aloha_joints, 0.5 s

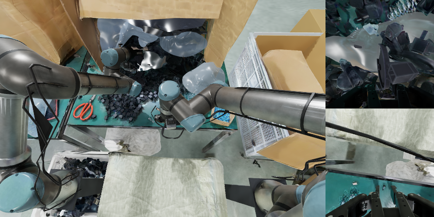R joints 131 -67 109 -132 -90 32, 335 -10 22, 0 0 -100, -16 99 0, 28. L joints 58 -44 95 -196 -79 -19, 797 195 83, 78 -27 -56, 20 96 -18, 38. Camera 57 -7 745, 45 4 -89, 4 -100 -2
[1.016, -0.761, 1.657, -3.424, -1.387, -0.339, 0.43, 2.282, -1.164, 1.901, -2.309, -1.572, 0.559, 0.32]

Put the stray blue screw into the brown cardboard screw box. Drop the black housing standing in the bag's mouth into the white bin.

[1.016, -0.761, 1.657, -3.423, -1.388, -0.339, 0.44, 2.283, -1.145, 1.900, -2.319, -1.573, 0.571, 0.32]
